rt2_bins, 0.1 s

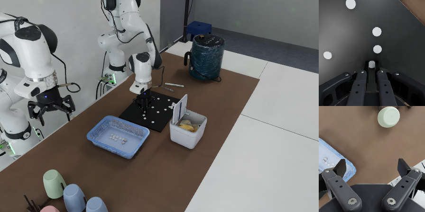R 430 -444 321, 0 0 -100, -66 -75 0, 88. L 451 93 23, 0 0 -100, -72 -69 0, 13. Camera 1109 -836 943, -40 68 -62, 85 52 1

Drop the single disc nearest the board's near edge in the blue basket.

0 128 128 128 128 128 128 0 128 128 129 128 128 128 255
